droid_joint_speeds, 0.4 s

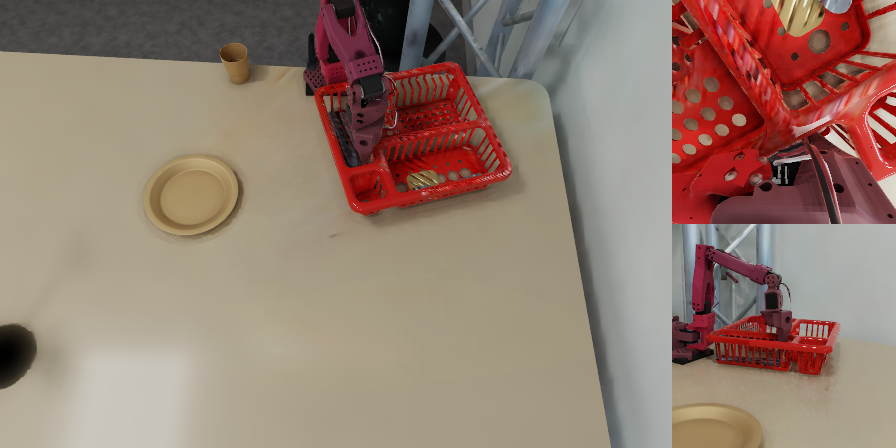R joints -22 3 18 63 148, 189 68 37, 7 2 -100, 96 -26 7, 112. Camera 694 11 740, -45 0 -89, 0 100 0

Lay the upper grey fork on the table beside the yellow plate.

[0.01, 0.05, -0.08, 0.02, 0.37, 0.02]
